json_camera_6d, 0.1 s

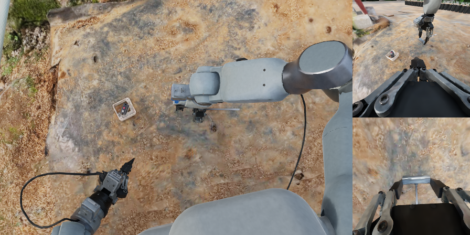R 66 -27 1441, -5 19 98, 3 -98 19, 66. L -127 126 1291, 47 -63 62, 84 52 -11, 0. Camera 1447, 0 -21 -98
{"right": {"position": [0.066, -0.027, 1.441], "rotation": [-0.999, -0.039, -0.038, 0.031, -0.981, 0.191], "gripper": 0.066}, "left": {"position": [-0.127, 0.126, 1.291], "rotation": [0.255, -0.578, -0.775, 0.844, 0.525, -0.113], "gripper": 0.000}}

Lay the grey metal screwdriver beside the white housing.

{"right": {"position": [0.026, -0.054, 1.444], "rotation": [-0.871, -0.492, 0.016, 0.491, -0.867, 0.088], "gripper": 0.053}, "left": {"position": [-0.127, 0.126, 1.291], "rotation": [0.256, -0.578, -0.775, 0.844, 0.525, -0.113], "gripper": 0.000}}
